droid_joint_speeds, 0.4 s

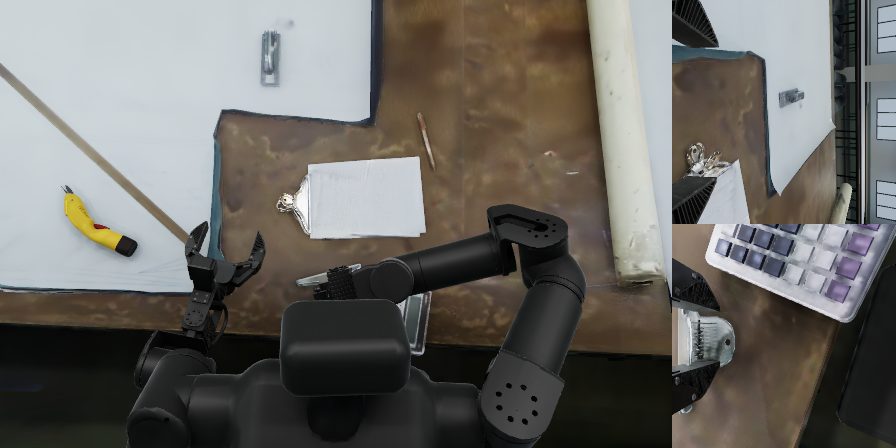R joints -74 -30 109 -127 47 -1 78, 258 20 19, 23 8 -97, -31 95 0, 48. L joints 47 14 7 -148 13 23 0, 367 229 139, 95 -14 -29, -15 -99 -1, 108. Camera 16 -5 1255, 30 2 -95, 5 -100 -1

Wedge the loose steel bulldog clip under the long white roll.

[-0.02, -0.01, -0.03, -0.04, -0.04, 0.00, 0.03, 0.95, 0.00, 0.00, 0.00, 0.00, 0.00, 0.00, 0.00, 0.00]
